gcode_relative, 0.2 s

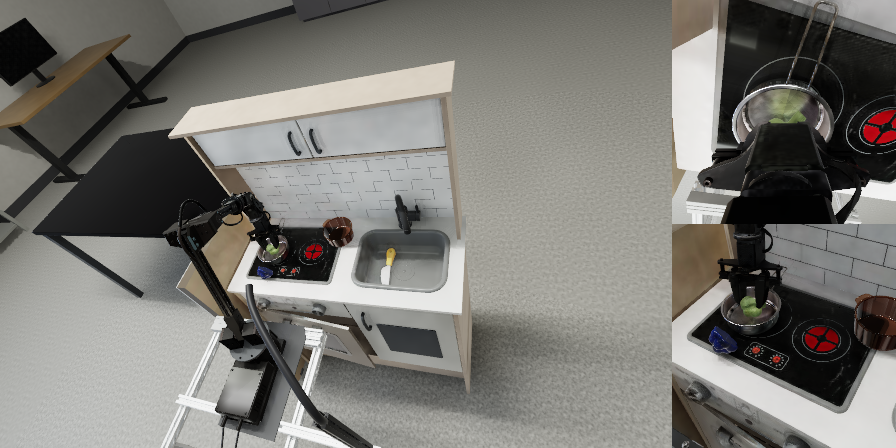R 299 83 47, -24 -7 -97, 24 -97 1, 27. Camera -218 -495 766, 58 38 -72, 22 -92 -32

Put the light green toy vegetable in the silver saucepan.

G91 G1 X-0.5 Y0.4 Z-5.6 A0.0 B-0.2 C0.0 S0.0
